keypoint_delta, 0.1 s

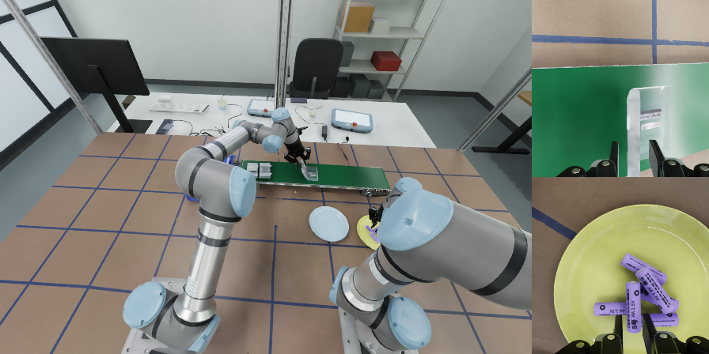R 507 880 468, 3 100 2, 49 0 -87, 21. L 198 793 780, 42 91 -4, 90 -42 -7, 31. Camera 936, 1 75 66, 100 -2 0

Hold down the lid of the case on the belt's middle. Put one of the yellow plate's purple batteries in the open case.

R500515499499501504503501496 L505509501496502502504498501
